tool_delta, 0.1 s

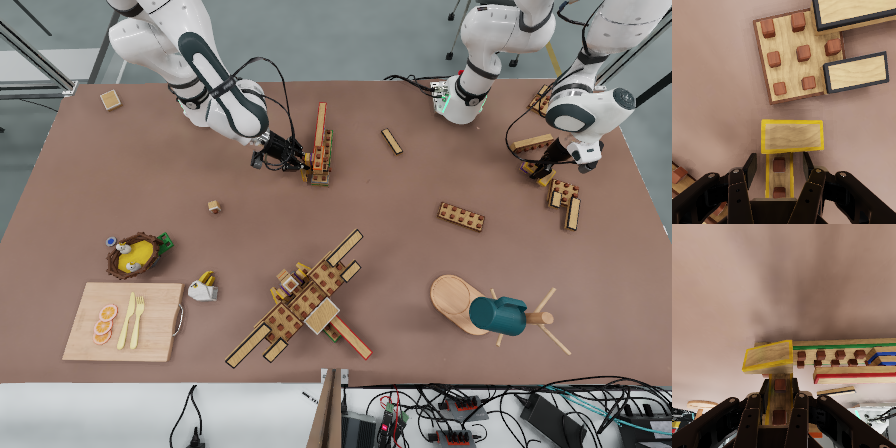R -121 855 545, 71 70 -6, 8 0 100, 31. L 742 916 543, 1 100 -1, -55 -1 -83, 59. Camera 939, -2 94 34, 100 2 0

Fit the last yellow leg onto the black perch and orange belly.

R500500500500500500469 L499500500500500500496
